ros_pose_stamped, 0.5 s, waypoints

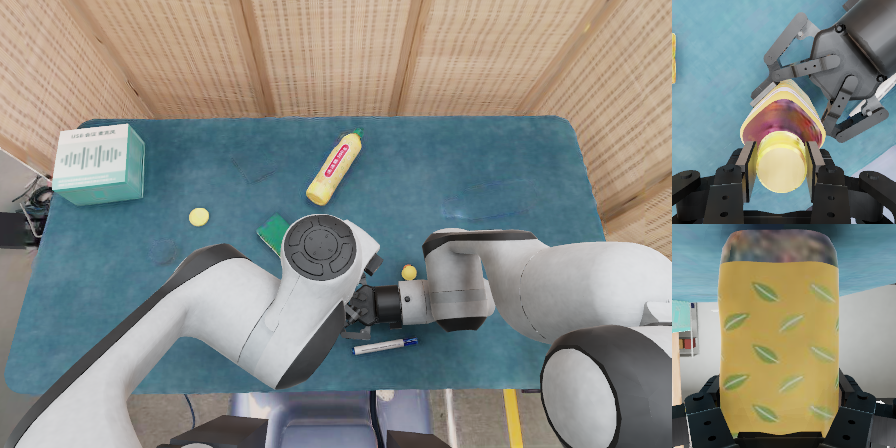R 349 22 87, -13 98 -14, -99 -13 0, 58. L 350 19 212, 1 1 -100, -58 -82 -2, 31. Camera 242 -6 876, 35 3 -94, 8 -100 0
right_pose: {position: {x: 0.3489, y: 0.0219, z: 0.0867}, orientation: {x: -0.567, y: 0.497, z: 0.494, w: 0.431}}
right_gripper: {position: 0.0580}
left_pose: {position: {x: 0.3500, y: 0.0185, z: 0.2125}, orientation: {x: -0.953, y: 0.303, z: -0.005, w: 0.007}}
left_gripper: {position: 0.0308}

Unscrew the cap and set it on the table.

right_gripper: {position: 0.0184}
left_pose: {position: {x: 0.3505, y: 0.0197, z: 0.2198}, orientation: {x: -0.998, y: 0.059, z: 0.001, w: 0.001}}
left_gripper: {position: 0.0000}
